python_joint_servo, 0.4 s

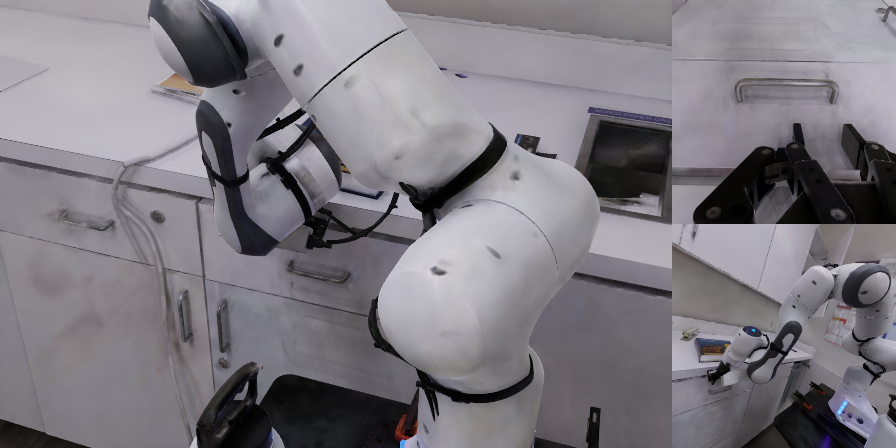R joints -107 -48 150 -122 -2 182 56, 504 381 -73, 46 -1 -89, 1 100 0, 39. Camera -622 -76 736, 79 28 -54, 33 -94 0
arm.servo_j([-1.874, -0.835, 2.609, -2.137, -0.043, 3.180, 0.982])
arm.gripper.move(0.039)

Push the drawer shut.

arm.servo_j([-1.578, -0.570, 2.390, -2.366, -0.057, 3.079, 1.003])
arm.gripper.move(0.088)
